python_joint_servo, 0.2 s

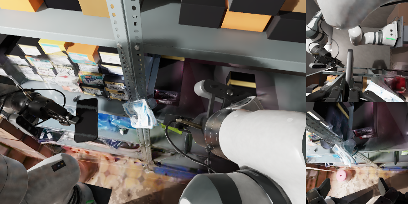R joints 12 -76 26 -159 38 116 17, 238 -50 708, 41 36 -84, 9 -93 -36, 89. L joints 48 -2 -2 -147 -39 60 -113, 225 292 616, -19 -98 4, -3 -3 -100, 12. Camera 4 -13 1200, 50 11 -86, 20 -98 0
right.servo_j([0.202, -1.320, 0.450, -2.773, 0.658, 2.019, 0.293])
right.gripper.move(0.089)
left.servo_j([0.843, -0.030, -0.026, -2.570, -0.677, 1.041, -1.966])
left.gripper.move(0.012)

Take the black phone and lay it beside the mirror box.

right.servo_j([0.203, -1.332, 0.553, -2.720, 0.647, 1.989, 0.379])
left.servo_j([0.809, -0.100, -0.057, -2.618, -0.707, 1.036, -1.991])
left.gripper.move(0.000)
